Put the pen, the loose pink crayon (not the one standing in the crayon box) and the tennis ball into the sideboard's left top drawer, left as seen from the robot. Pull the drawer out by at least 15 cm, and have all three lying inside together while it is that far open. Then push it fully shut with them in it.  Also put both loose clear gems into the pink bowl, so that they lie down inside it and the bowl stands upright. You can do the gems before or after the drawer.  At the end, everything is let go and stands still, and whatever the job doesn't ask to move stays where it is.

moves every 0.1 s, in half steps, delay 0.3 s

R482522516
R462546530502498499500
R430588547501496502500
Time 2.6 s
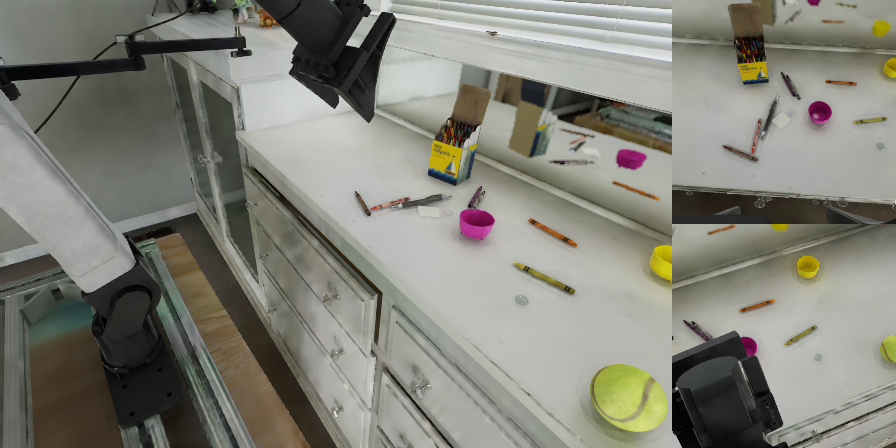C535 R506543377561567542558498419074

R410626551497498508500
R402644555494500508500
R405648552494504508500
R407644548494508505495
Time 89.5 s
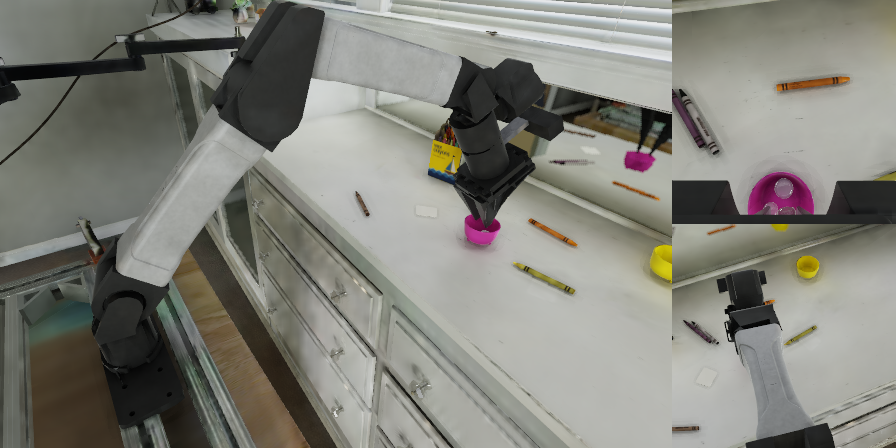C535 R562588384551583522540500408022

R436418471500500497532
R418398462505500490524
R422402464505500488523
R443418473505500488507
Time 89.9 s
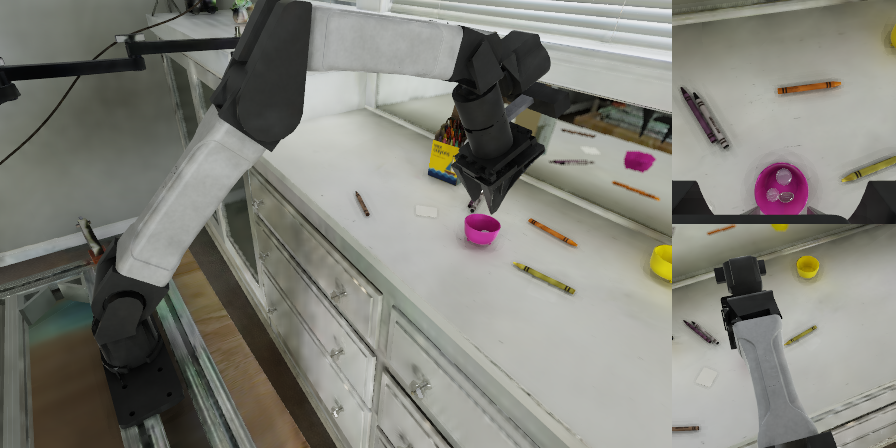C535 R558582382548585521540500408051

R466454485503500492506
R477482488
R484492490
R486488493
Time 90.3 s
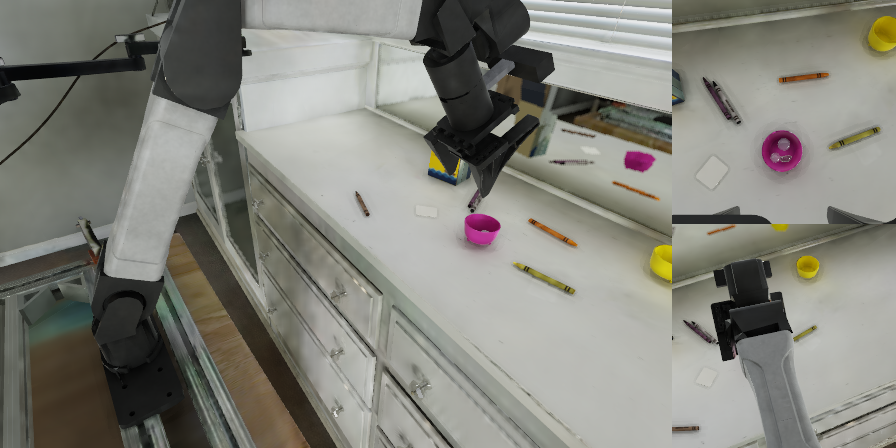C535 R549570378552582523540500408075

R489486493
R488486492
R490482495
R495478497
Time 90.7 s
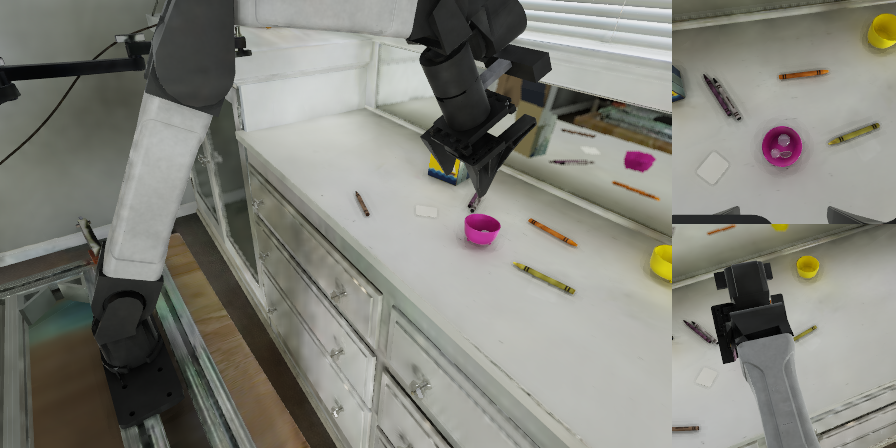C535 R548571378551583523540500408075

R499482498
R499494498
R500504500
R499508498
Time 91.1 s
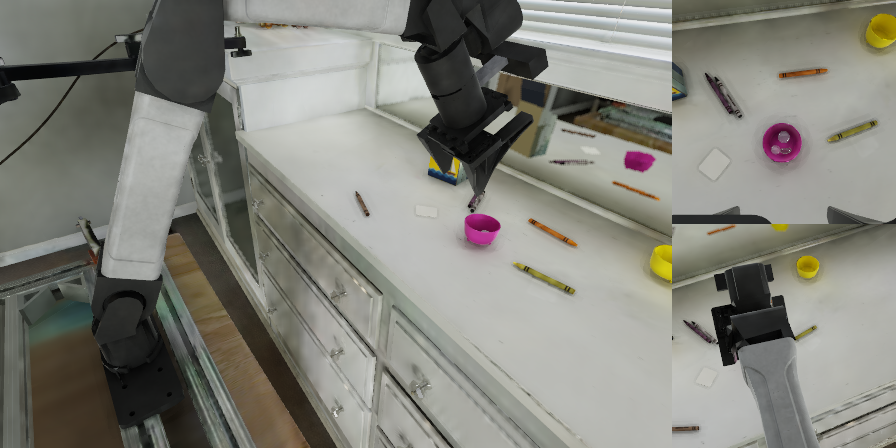C535 R547568377553581523540500408075

R500506500
R500506500
R502506499
R502506499
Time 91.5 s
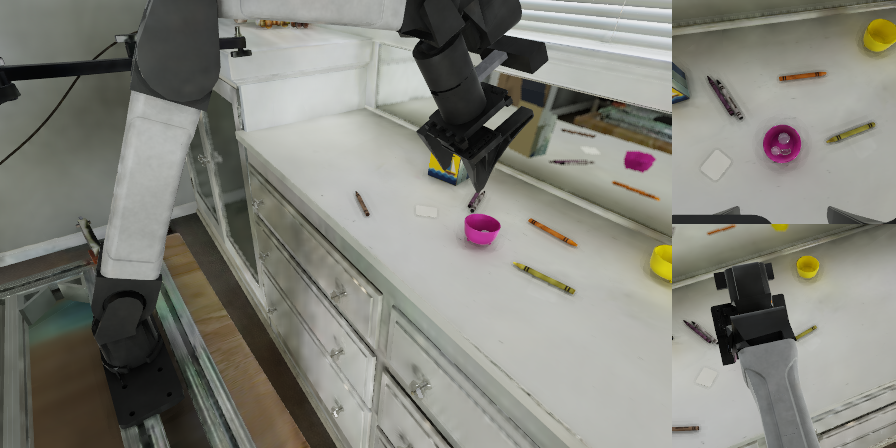C535 R547568377553582523540500408075

R500506500
R500506500
R502504499
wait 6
R514520507497500505477
R526540512497500508477
R544562518493500514460
R549578521493500516477
R551574522493498514468
R545564519496498511490
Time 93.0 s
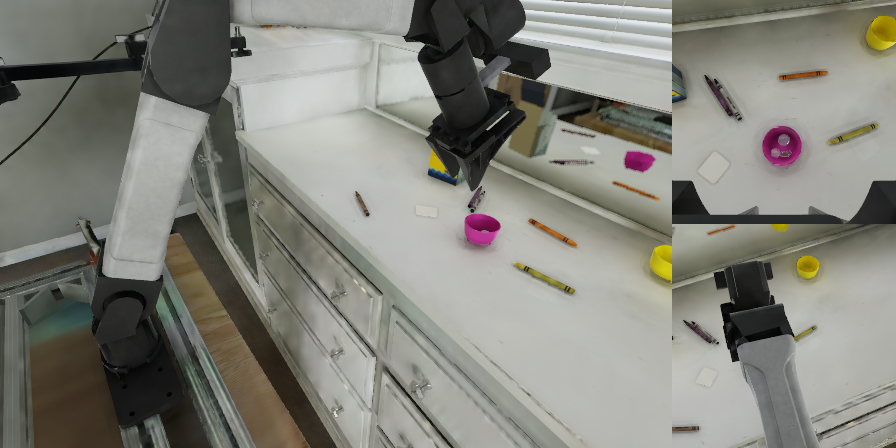C535 R550573378550584522540500408038

R537546516498500504493
R527534513
R519518510
R515508508
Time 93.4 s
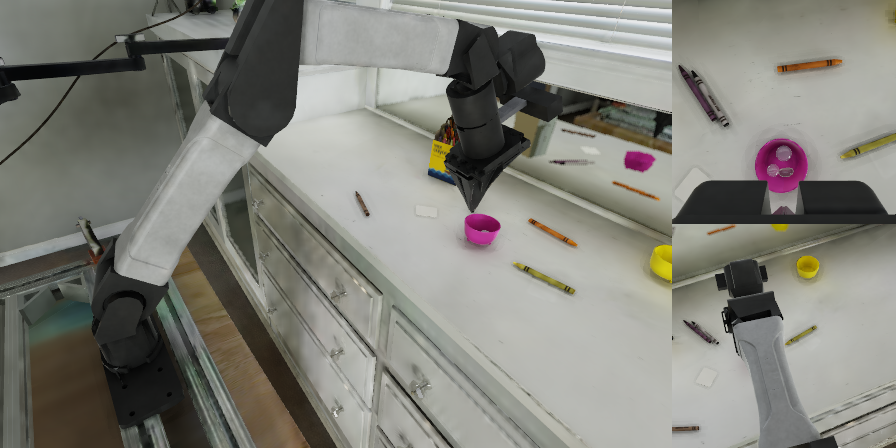C535 R556585381543588519540500408000

R512506505
R512504505
R512506505
R512504505
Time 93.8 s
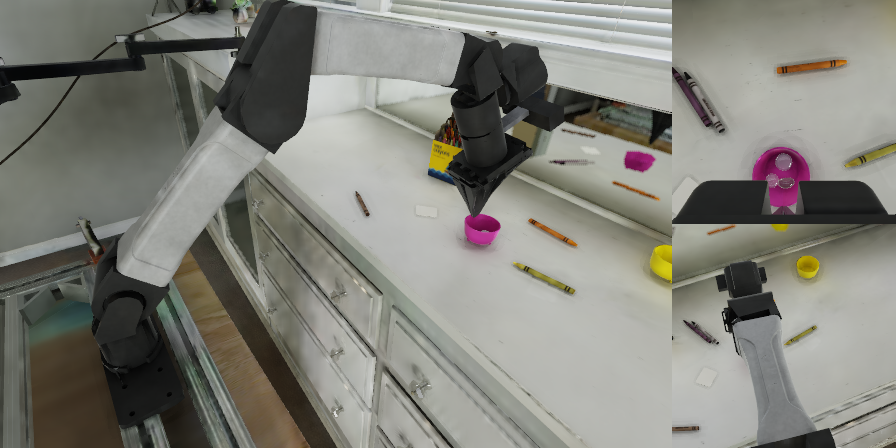C535 R557587381543588519540500408000

R508506503
R504504502
hold
hold
hold
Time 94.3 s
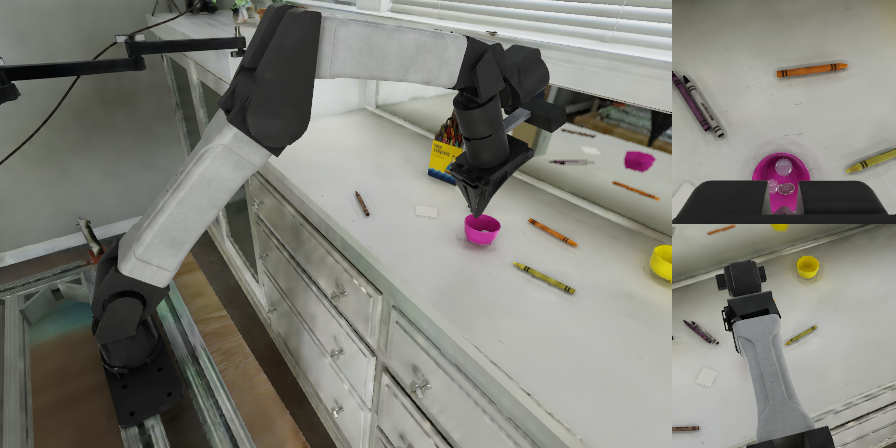C535 R558588382543588519540500408000

R504510502
R507522502
R503534500
R499544498498498507500
R490546495497498508500
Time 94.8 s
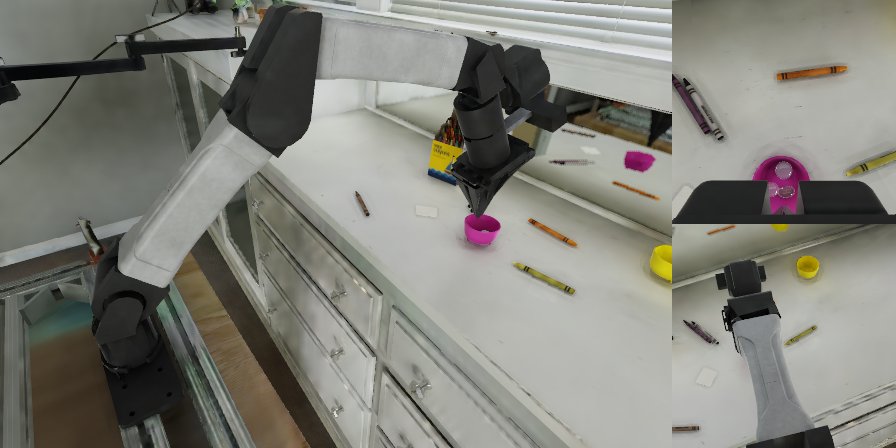C535 R560588383545587520540500408000

R486546496497498508500
R486534496497498508500
R484530493497498508500
R485528495497498508500
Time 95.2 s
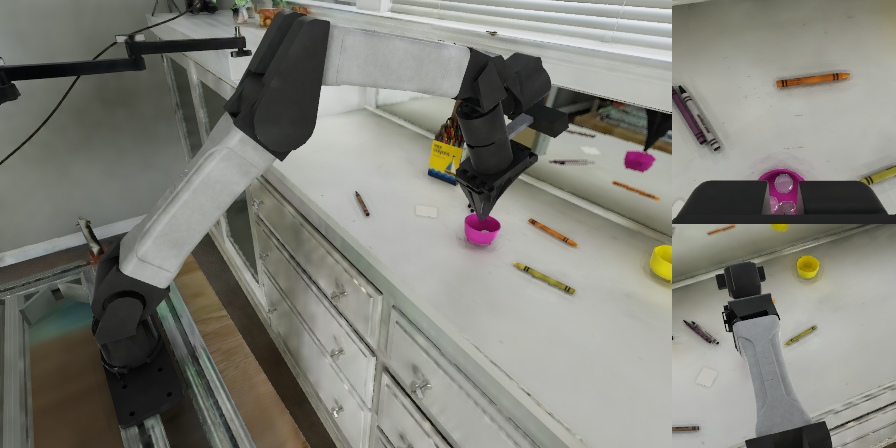C535 R562591384546586520540500408000

R488528495497498508500
R492528497497498508500
R497524500497498508500
R501516502497498505500
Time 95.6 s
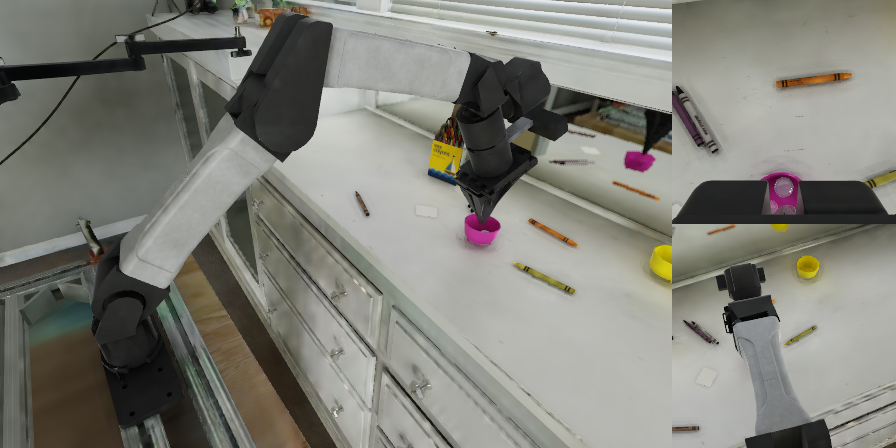C535 R562592384546586520540500408000

R505504503
hold
hold
R493504498
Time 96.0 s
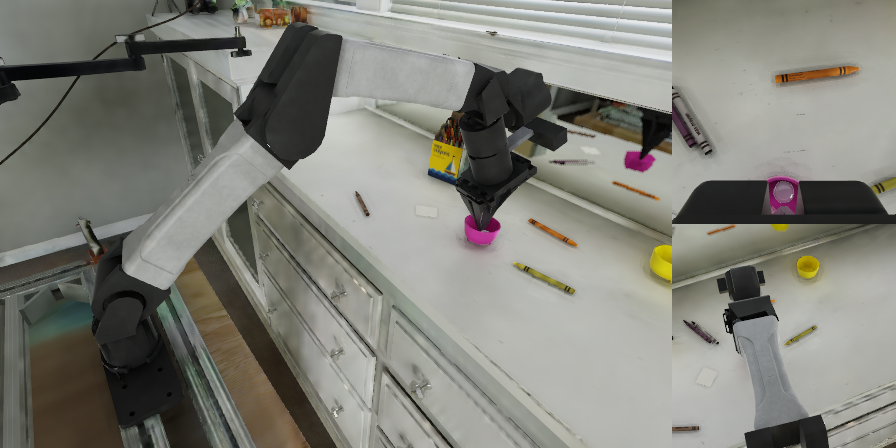C535 R563595384544588519540500408000

R493506498
R494506500
R497504500
hold
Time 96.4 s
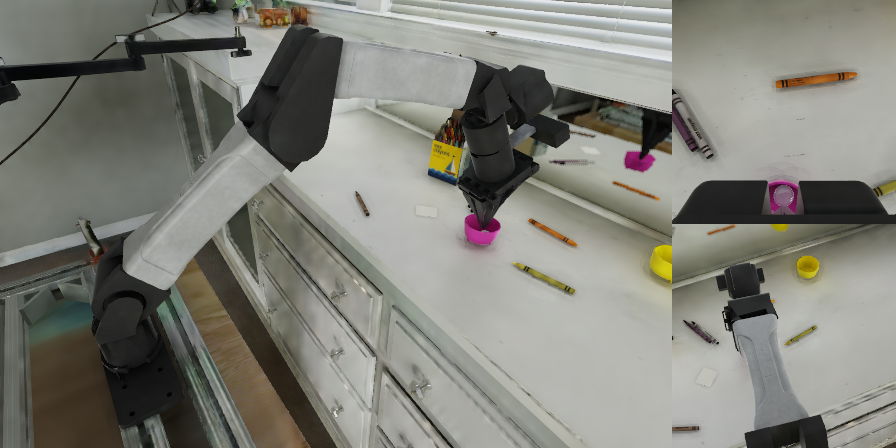C535 R563595384544588519540500408000

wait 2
R493498495
R488496492
R484498490
R478494490
R486480493
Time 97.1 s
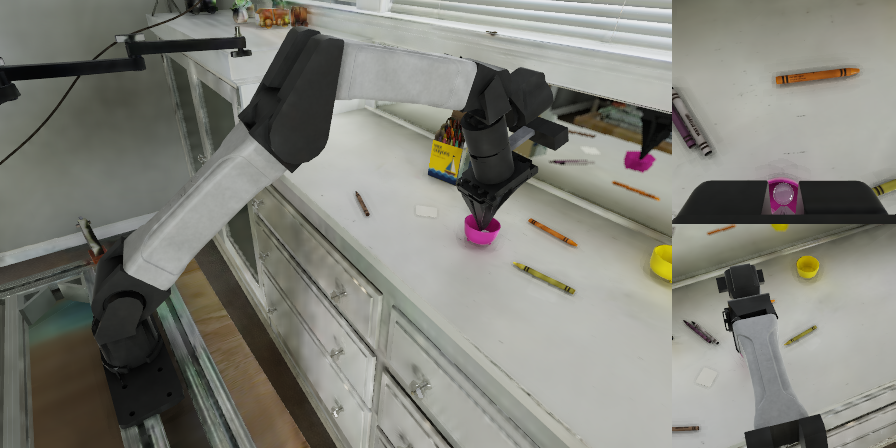C535 R563596384543588519541500409000

R492470497503500495500
R494472500
R497474500
R500474500
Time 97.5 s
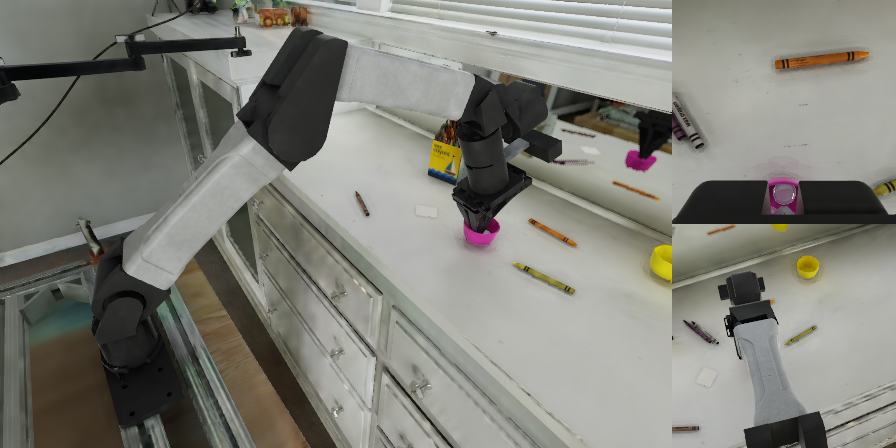C535 R561600383541589518541500409000

R504474502
R507474505
R510472505503500495500
R510476505503500495500
R505484503
R501490502
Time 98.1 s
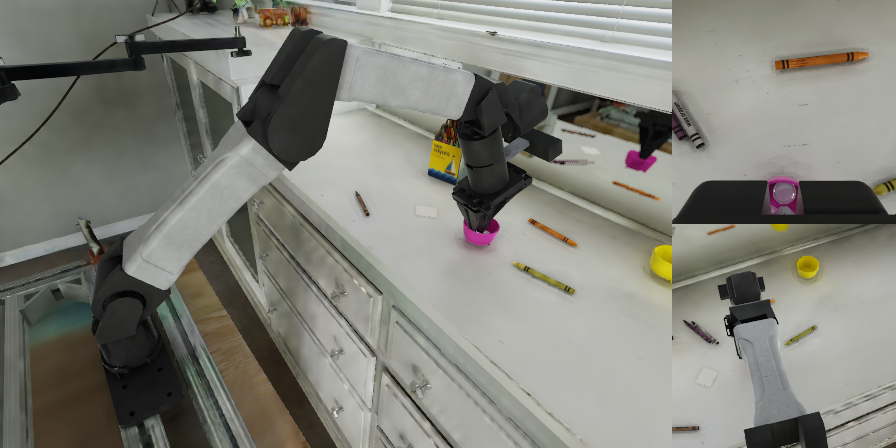C535 R561598383542589518541500409000

R501490502
R501490502
R501490502
R501492502
R501492502
R501492502
R501492502
R501492502
R501492502
R503492500
R503494500
R500494500
R499498498
hold
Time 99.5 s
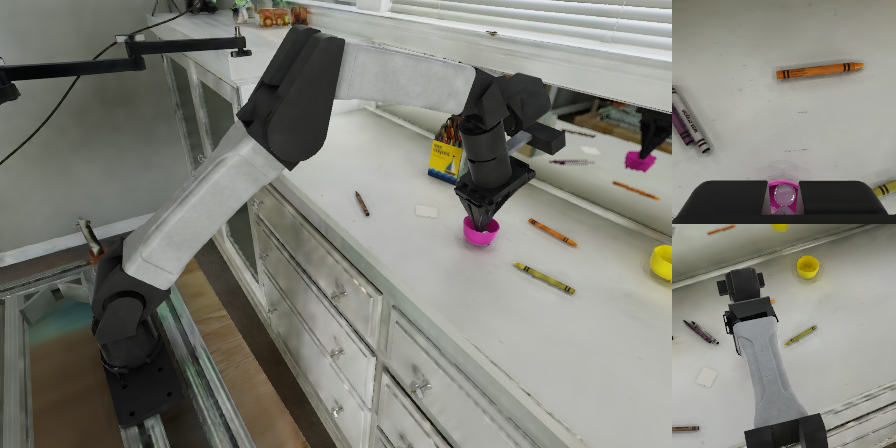C535 R562596384543588519541500409000

hold
R500492500
R502484499
R504464502
R508452503
R508446503500502497514
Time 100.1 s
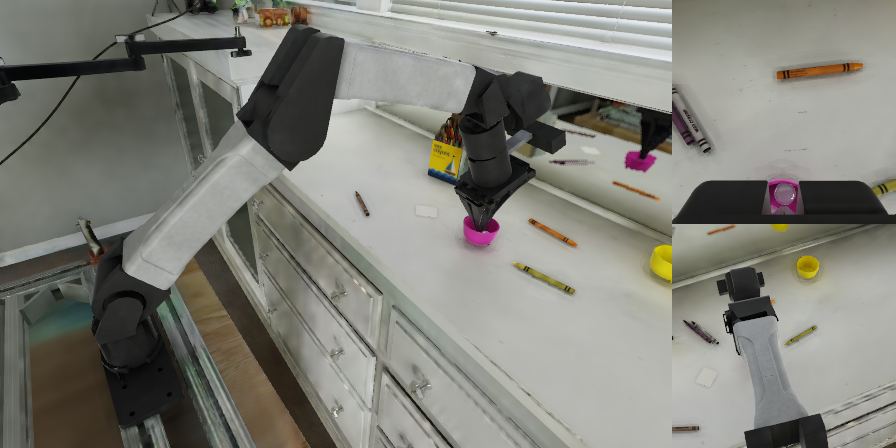C535 R562596383542589519541500409000

R507450502499502498508
R490452495500502497526
R477460488502502496515
R444466474502502493540
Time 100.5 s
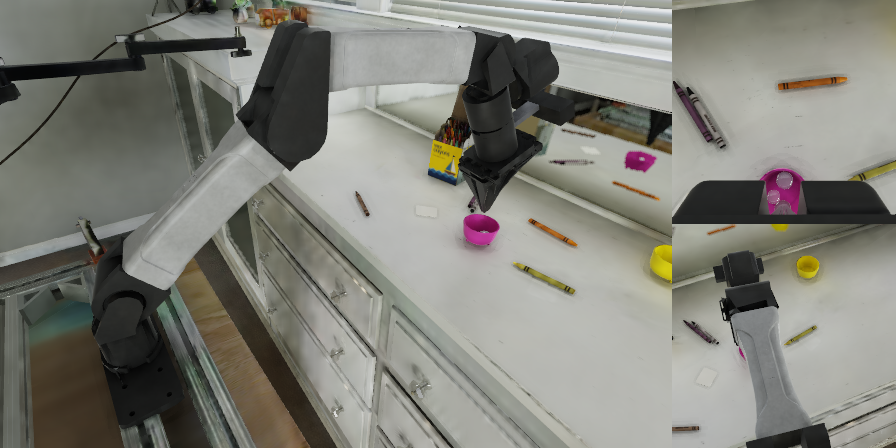C535 R562581384544587520541500409012

R425444464505502485531
R427436467507502484534
R443446473505502485514
R469480485502502493507
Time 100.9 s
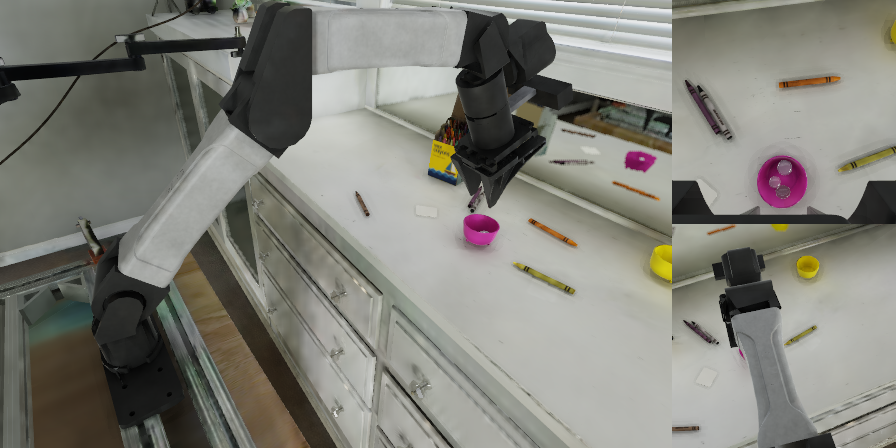C535 R555578381547586521541500409061

R480512488
R489524493497502505500
R492522494
R493520495
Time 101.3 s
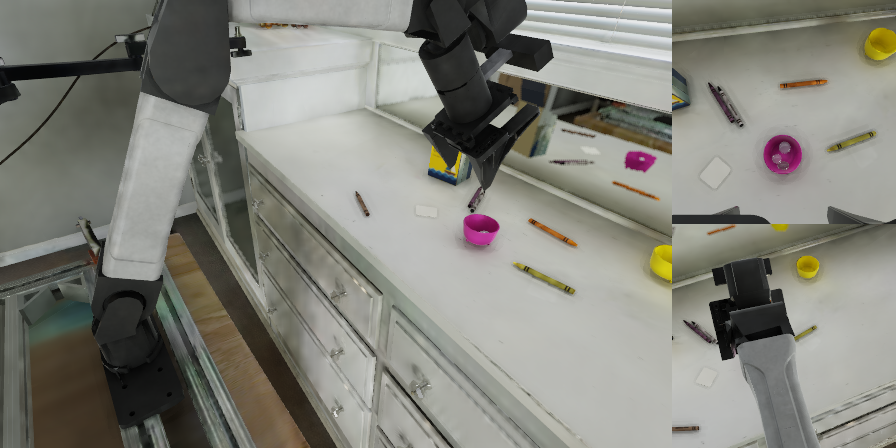C535 R550568378554581524541500409074

R493520495
R496514495
R497508497
hold
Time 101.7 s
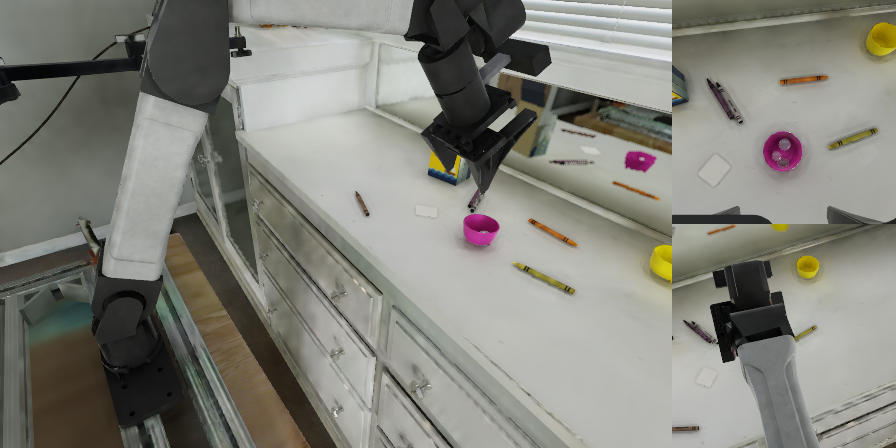C535 R549570378553582523541500409074

hold
hold
R501496502
R501496502
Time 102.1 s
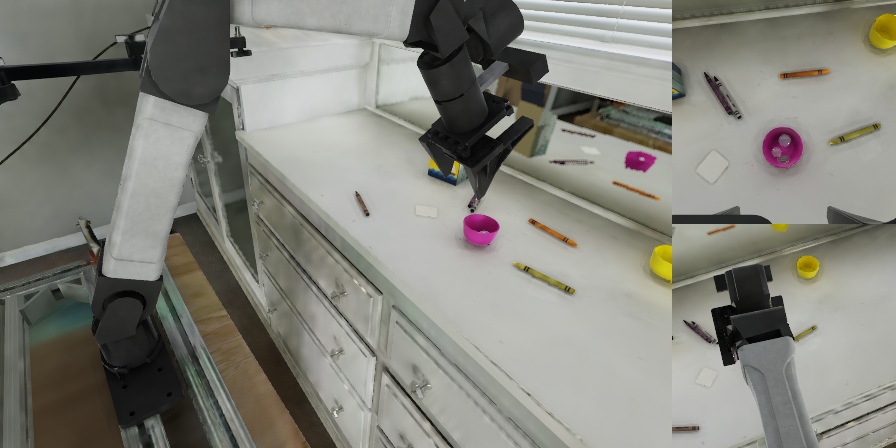C535 R548571378552582523541500409074

R501496502
R500496500
R501496502
R500496500
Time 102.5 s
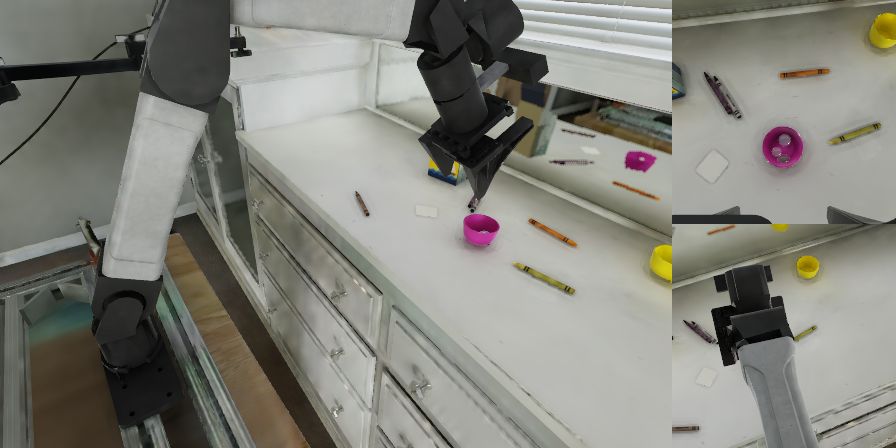C535 R548571378552582523541500409074

R502496499
R502496499
R502496499
hold
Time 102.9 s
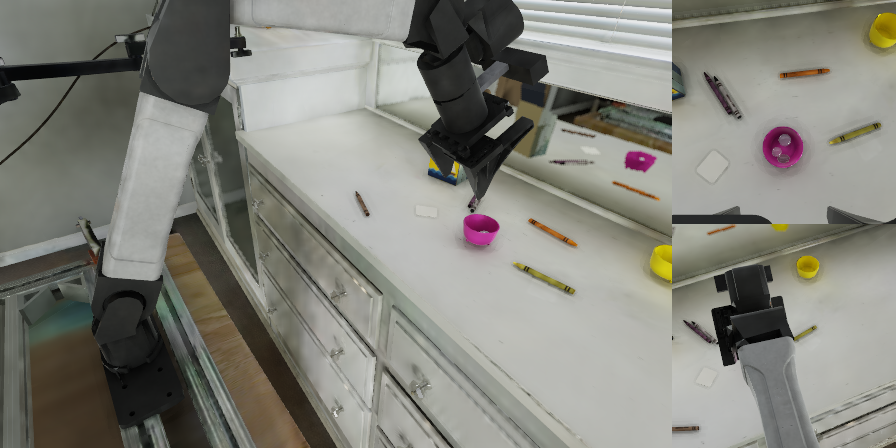C535 R548571378552582523541500409074

hold
hold
hold
hold
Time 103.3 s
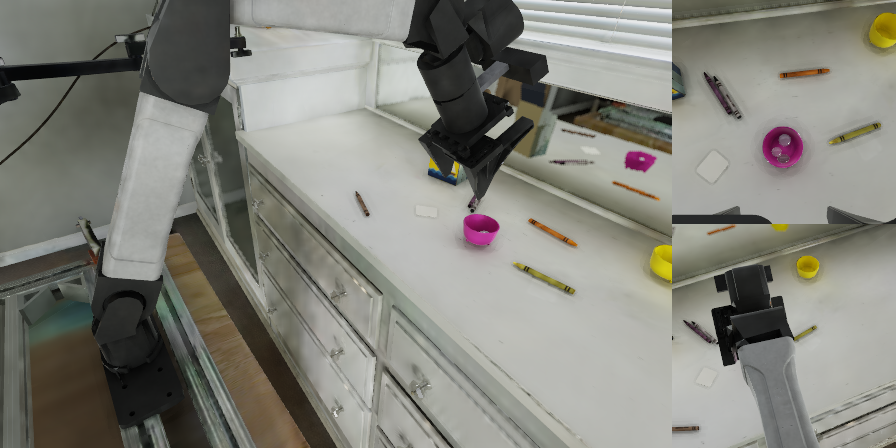C535 R548571378552582523541500409074

done
